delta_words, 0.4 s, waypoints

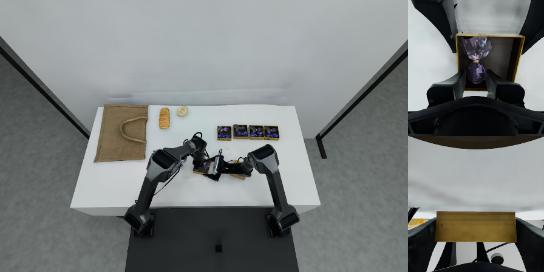R 18 1120 415, -85 48 22, -25 0 -97, 85. L -29 1112 444, -1 100 -1, -22 -1 -98, 32. Camera 1141, 0 88 48, 100 0 0

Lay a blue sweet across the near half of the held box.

R right 1 down 2 near 1 tipnear 1 tipright 1 close 2 L left 41 up 71 away 1 tipaway 0 open 1
